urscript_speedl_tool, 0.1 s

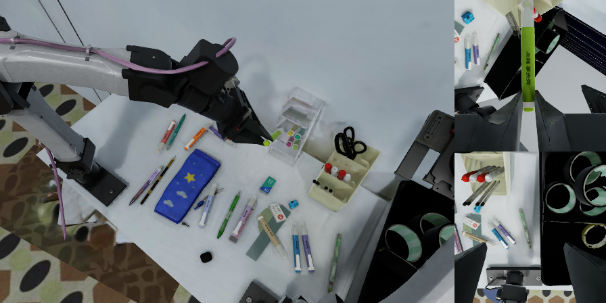R 319 399 161, 29 87 40, 82 -1 -57, 87. L 76 474 300, 79 62 0, 59 -75 30, 12. Camera 717, 0 87 49, 100 0 0

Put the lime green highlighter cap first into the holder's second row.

speedl(in_tool([0.000, 0.000, 0.000, 0.00, 0.00, 0.00]), a=5) # right
rq_move(0) # right
speedl(in_tool([0.072, 0.014, 0.076, -0.02, 0.10, -0.07]), a=5) # left
rq_move(255) # left
